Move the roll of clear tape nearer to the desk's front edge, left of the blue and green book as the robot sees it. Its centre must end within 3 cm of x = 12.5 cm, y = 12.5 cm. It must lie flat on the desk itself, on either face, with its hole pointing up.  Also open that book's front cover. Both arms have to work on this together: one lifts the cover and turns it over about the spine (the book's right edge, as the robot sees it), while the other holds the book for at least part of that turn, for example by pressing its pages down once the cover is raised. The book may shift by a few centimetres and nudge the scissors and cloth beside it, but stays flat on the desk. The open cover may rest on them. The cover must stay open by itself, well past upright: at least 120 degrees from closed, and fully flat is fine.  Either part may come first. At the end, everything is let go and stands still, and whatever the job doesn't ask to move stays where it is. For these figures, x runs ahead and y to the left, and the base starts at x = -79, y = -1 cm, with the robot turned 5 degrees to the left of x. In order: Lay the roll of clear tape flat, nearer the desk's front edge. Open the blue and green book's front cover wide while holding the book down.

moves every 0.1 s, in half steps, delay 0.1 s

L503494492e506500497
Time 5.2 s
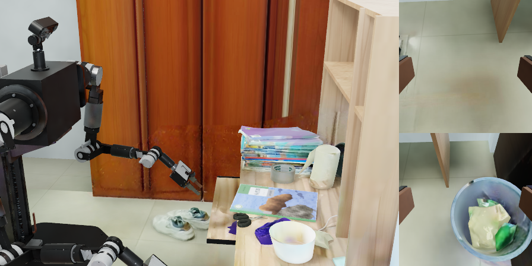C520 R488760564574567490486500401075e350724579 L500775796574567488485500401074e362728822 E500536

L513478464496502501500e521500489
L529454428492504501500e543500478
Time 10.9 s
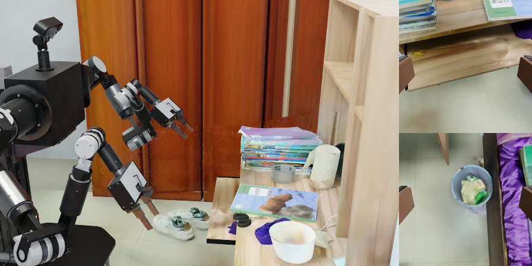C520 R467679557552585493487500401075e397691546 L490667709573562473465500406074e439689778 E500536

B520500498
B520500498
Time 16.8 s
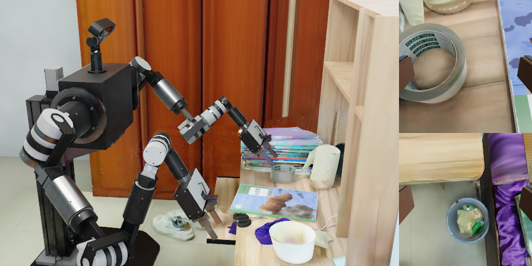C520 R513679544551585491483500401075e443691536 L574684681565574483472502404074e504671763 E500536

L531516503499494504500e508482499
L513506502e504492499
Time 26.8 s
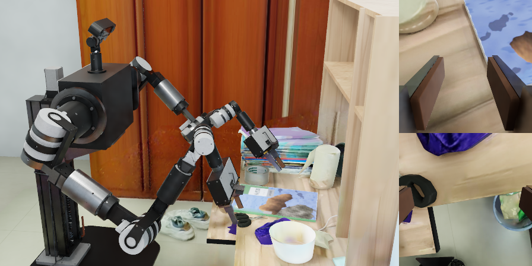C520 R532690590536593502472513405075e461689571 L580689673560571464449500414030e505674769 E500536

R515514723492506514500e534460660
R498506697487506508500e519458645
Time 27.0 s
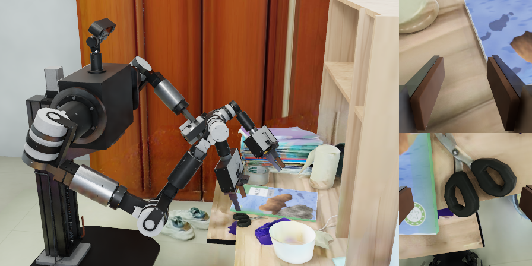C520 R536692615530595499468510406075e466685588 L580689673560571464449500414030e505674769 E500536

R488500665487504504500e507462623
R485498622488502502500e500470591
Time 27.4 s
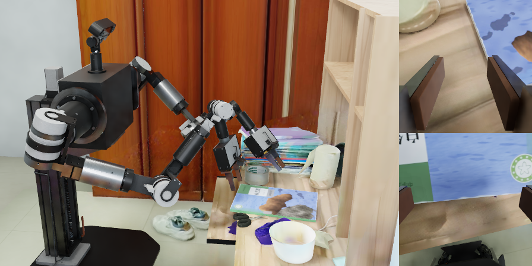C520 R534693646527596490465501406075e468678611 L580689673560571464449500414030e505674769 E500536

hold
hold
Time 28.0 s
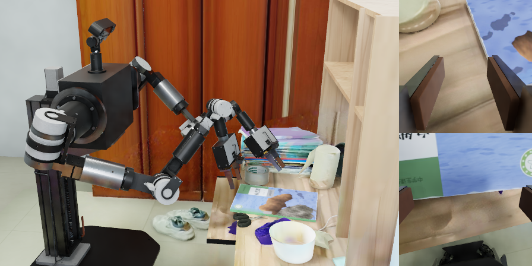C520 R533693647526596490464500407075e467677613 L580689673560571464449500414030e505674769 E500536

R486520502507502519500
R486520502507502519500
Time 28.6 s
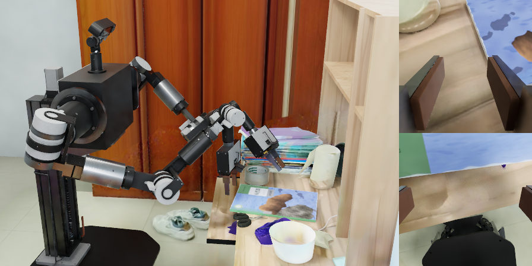C520 R529700648506600497462500407075e468675614 L580689673560571464449500414030e505674769 E500536

R490520502507502515500
R494516501504500510500
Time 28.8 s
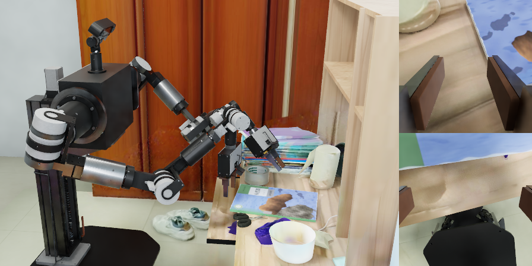C520 R527702648499600500462500408075e468674614 L580689673560571464449500414030e505674769 E500536

R496516501
R498516500
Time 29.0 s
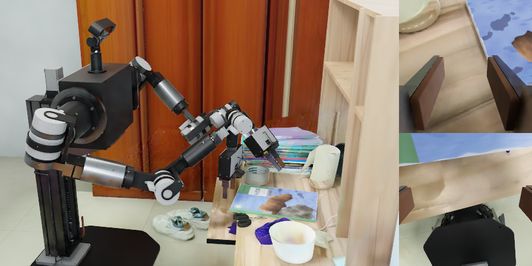C520 R527703649496600501462499408075e468674614 L580689673560571464449500414030e505674769 E500536

R500516500e500508488
R502514500e502506486
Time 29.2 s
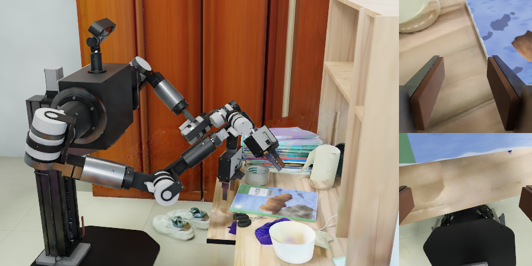C520 R527705649496600501462500407075e468675614 L580689673560571464449500414030e505674769 E500536

R502514498
R500516498
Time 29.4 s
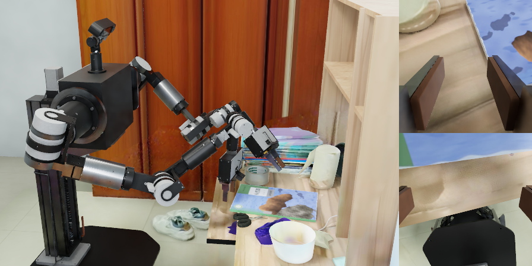C520 R527706649496600501462499407075e468676612 L580689673560571464449500414030e505674769 E500536

R506510497
R511502496
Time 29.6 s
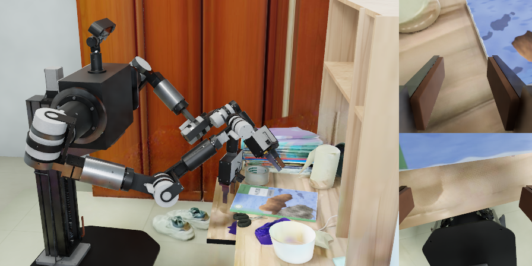C520 R527708648496600501462499407075e468676612 L580689673560571464449500414030e505674769 E500536

R512494498
R508490499
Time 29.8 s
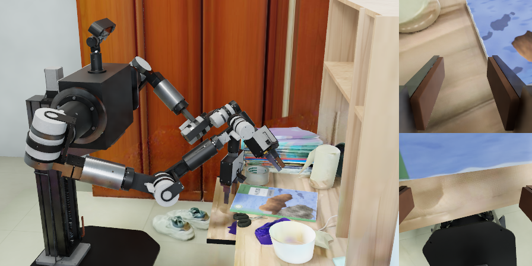C520 R529708648496600501462499408075e469675612 L580689673560571464449500414030e505674769 E500536

R506488497
R506486497
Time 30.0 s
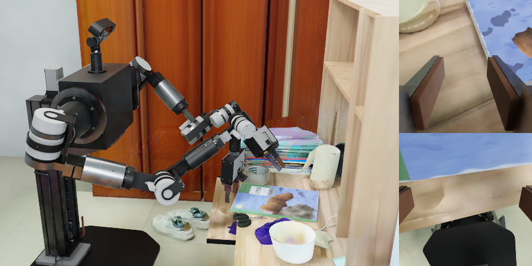C520 R529707648496600501462499408075e469674612 L580689673560571464449500414030e505674769 E500536

R506486497500500498500
R506486497499500496500
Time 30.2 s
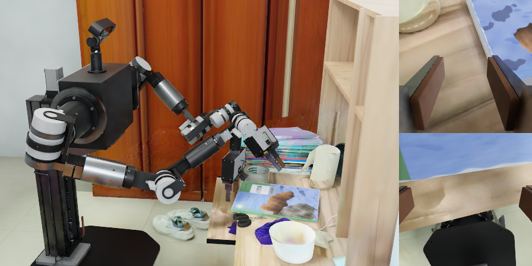C520 R530705648496600501462499407075e470673612 L580689673560571464449500414030e505674769 E500536

R508488497497500492500
R508488497496500489500
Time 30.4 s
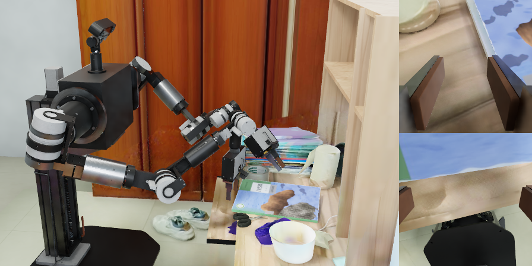C520 R530704647498600500462500407075e470673612 L580689673560571464449500414030e505674769 E500536

R506488497496502487500
R505490495493502485500
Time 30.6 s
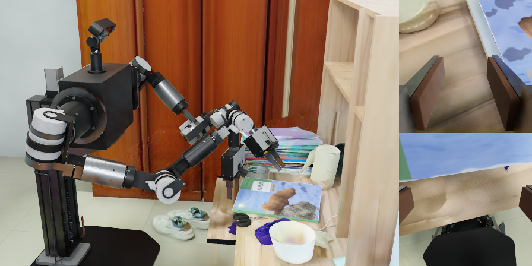C520 R531702647503600499462500407075e470674611 L580689673560571464449500414030e505674769 E500536

R505490495490500479500
R505490495490500477500
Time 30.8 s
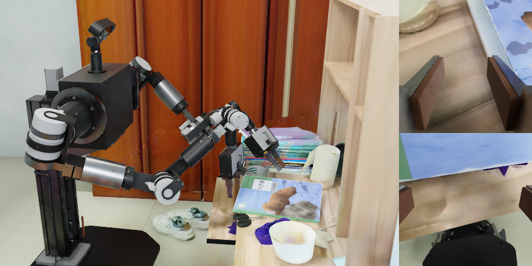C520 R532701646510599496462500408075e469676611 L580689673560571464449500414030e505674769 E500536

R505490493490500475500
R505490493489500471500
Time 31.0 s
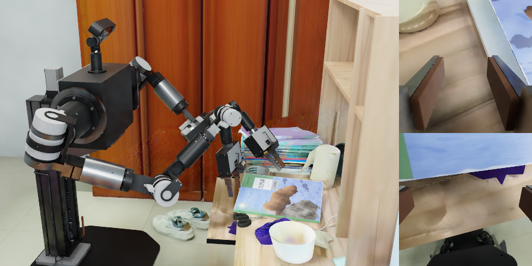C520 R532700646516598493462500408075e468677611 L580689673560571464449500414030e505674769 E500536

R505492493487500470500
R505492493487500470500
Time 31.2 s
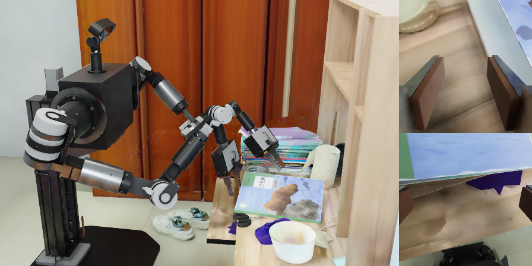C520 R533698645530595487462500407075e466682609 L580689673560571464449500414030e505674769 E500536

R503488493486500468500
R503488491486500468500
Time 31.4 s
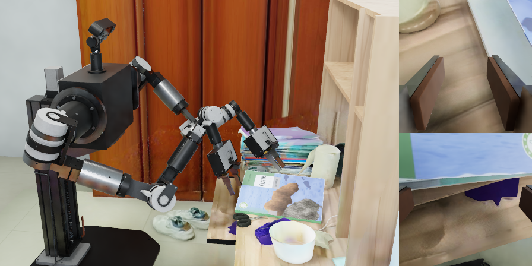C520 R534697644541590483462499407075e464685608 L580689673560571464449500414030e505674769 E500536

R503488493486502468500
R503486495486502468500
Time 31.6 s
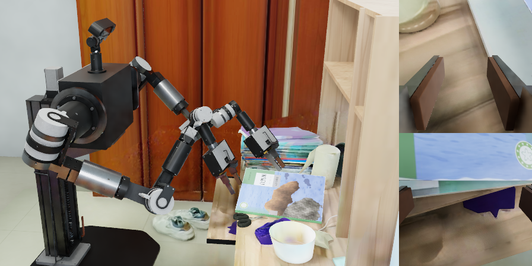C520 R534696644552583478462499408075e462688606 L580689673560571464449500414030e505674769 E500536

R505482495489498470490 L500504500
R507480493489496471490 L500506500
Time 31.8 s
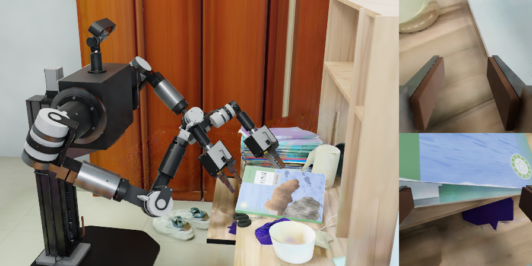C520 R535694643561575474462500408072e461691604 L580689673560571464449500414030e505674769 E500536

R507480491490496475488 L501512496
R507482491490496477491 L501518492
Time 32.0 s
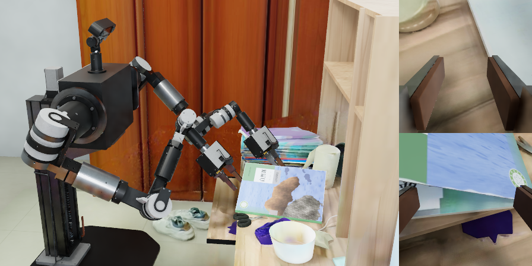C520 R536691642569567472463500407064e460693601 L580690673561571464449500414030e505674769 E500536

R507482491493496483489 L500520486500504500500
R504482489496496489492e488514488 L499520482500506498500e498502502
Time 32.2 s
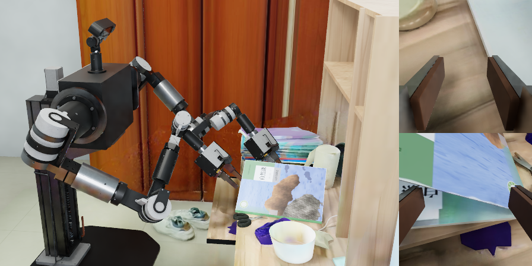C520 R537689641575560471465499406057e459694599 L580692672560571464449500414030e505675769 E500536

R503488493499496494500e488514500 L498512490
R501492494499496496491 L500510488500502500500
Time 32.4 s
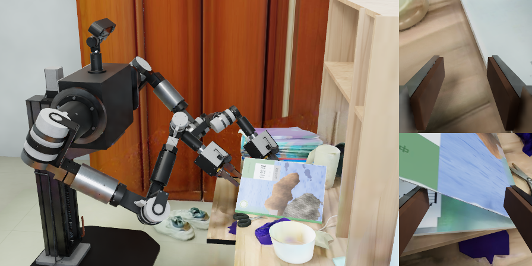C520 R537687640577557472466500406053e458695598 L580693670560571463447500415030e505675769 E500536

R503486491497496494492 L501514480500504500500
R503490493 L499510484
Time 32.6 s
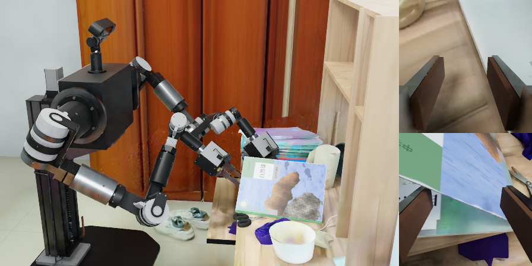C520 R537686640579555473467500405047e458696597 L580694669560571462446500416030e504675768 E500536

R501490494500498498493 L499508484500504500500
R500488490500498498494e494506501 L500512478500506500500
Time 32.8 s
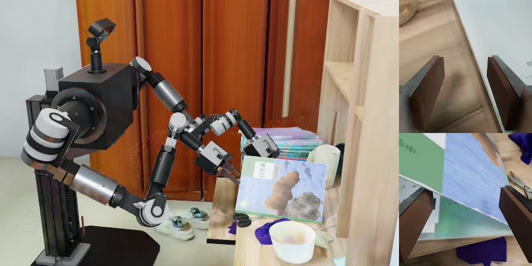C520 R538685639579554473468499405044e458696596 L580696667559571461445500416030e504675767 E500536

R501492492e491508506 L501508484
R501494494500498500495 L499506484500504498500
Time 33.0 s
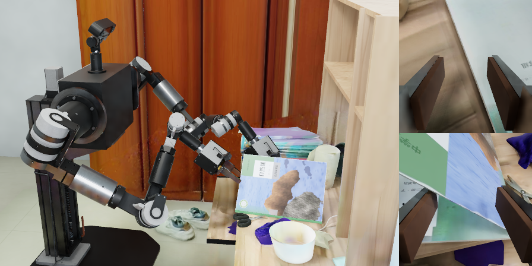C520 R538684638580554473469499405041e457696596 L580697665559571460444500417030e504674766 E500536

R501492492500498500495 L499510480500506498500
R501492492 L499510484
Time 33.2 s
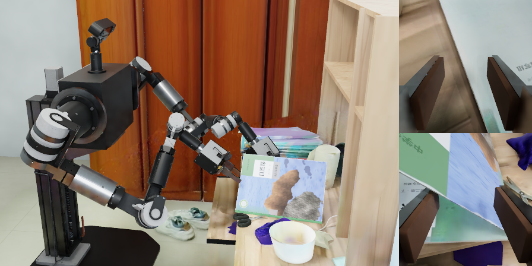C520 R538683637580554474470499405038e457696596 L580697663558570459442500418030e504674766 E500536

R501494494500498500495 L501506484500504500500
R501494494500496500495 L501506484500506500500
